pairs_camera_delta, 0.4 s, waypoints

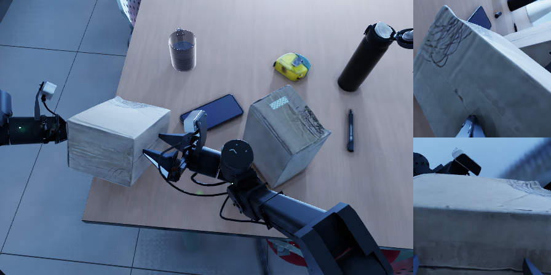R -109 16 687, -94 -31 13, 25 -38 89, 84. L -270 -19 703, 86 -5 50, 50 -5 -86, 0. Camera 758, 1 -46 -89

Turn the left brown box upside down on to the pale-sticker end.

R: position x=-8 y=+1 z=-13 rotation rx=-31.7 ry=-11.5 rz=+1.3 grip=-1 | L: position x=+19 y=-12 z=-18 rotation rx=-0.5 ry=+4.7 rz=-0.6
